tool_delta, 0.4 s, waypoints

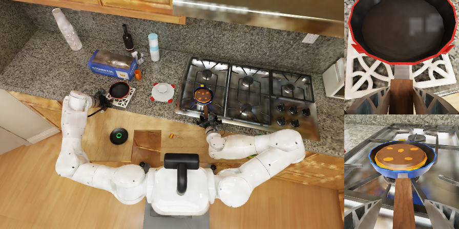R 201 1051 564, -4 41 91, 100 1 4, 50. L -406 1045 654, 29 81 50, 88 -2 -47, 22. Camera 1102, -1 88 47, 100 1 0

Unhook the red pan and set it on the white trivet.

R500500500500500500501 L485489514501498502478
